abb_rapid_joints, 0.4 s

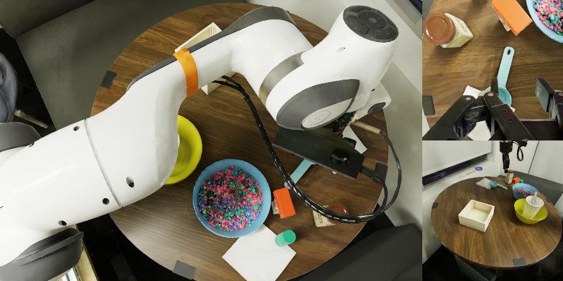R joints -21 37 22 -60 -24 91 -38, 702 -151 151, -8 -20 -98, -58 81 -12, 48. Camera 442 -228 827, 14 27 -95, 89 -46 0
MoveAbsJ [-21.3,37.0,22.0,-59.7,-24.2,91.2,-37.7], vmax, fine, tool0;
g_MoveTo 48.3;

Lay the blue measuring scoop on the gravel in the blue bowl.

MoveAbsJ [-24.8,40.2,22.6,-61.7,-17.7,99.0,-31.7], vmax, fine, tool0;
g_MoveTo 48.2;
